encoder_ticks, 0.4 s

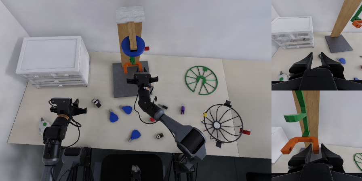R joints 40 102 -73 83 -38 -69, 441 -23 280, 96 12 -25, 13 -99 1, 28. L joints -1 42 -42 -1 42 2, 240 303 287, 80 2 -60, 2 -100 0, 25. Camera -6 -3 1088, 37 0 -93, 6 -100 2
2504,3207,1218,2991,1615,1266,28,2033,2522,1569,2034,2530,2069,25

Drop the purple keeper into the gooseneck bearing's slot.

2517,3190,1239,2997,1607,1265,29,2033,2522,1570,2032,2531,2069,24
